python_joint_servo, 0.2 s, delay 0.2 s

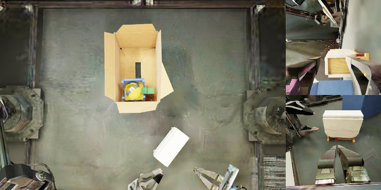R joints 70 23 40 -74 81 154, -190 -185 73, 47 84 -28, 87 -49 0, 0. L joints -44 50 -4 -81 -82 134, -198 -57 86, 56 -83 0, 2 1 -100, 49. Camera -11 -10 848, 10 1 -99, 1 -100 -1
right.servo_j([1.230, 0.403, 0.698, -1.290, 1.405, 2.687])
right.gripper.move(0.000)
left.servo_j([-0.764, 0.868, -0.066, -1.413, -1.429, 2.338])
left.gripper.move(0.049)

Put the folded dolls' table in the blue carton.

left.servo_j([-0.786, 0.828, -0.014, -1.431, -1.458, 2.316])
left.gripper.move(0.050)
